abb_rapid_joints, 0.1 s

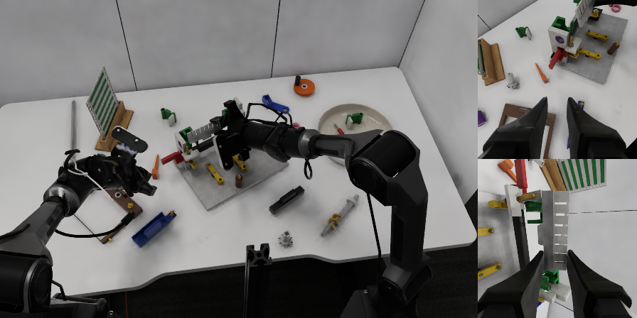R joints 39 109 -65 -16 -11 -67, 413 18 158, 65 58 -50, 49 19 85, 28. L joints -13 73 -40 -25 28 45, 294 196 161, 50 -32 -81, -61 -79 -6, 22. Camera -291 43 1039, 57 -6 -82, -10 -99 0
T_ROB_R: MoveAbsJ [39.3,109.2,-64.9,-16.5,-11.3,-67.2], vmax, fine, tool0;
T_ROB_R: g_MoveTo 27.7;
T_ROB_L: MoveAbsJ [-13.1,72.8,-39.8,-25.0,28.0,45.0], vmax, fine, tool0;
T_ROB_L: g_MoveTo 22.1;

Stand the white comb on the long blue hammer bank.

T_ROB_R: MoveAbsJ [42.0,110.5,-66.1,-15.1,-18.9,-78.2], vmax, fine, tool0;
T_ROB_R: g_MoveTo 0.4;
T_ROB_L: g_MoveTo 22.9;
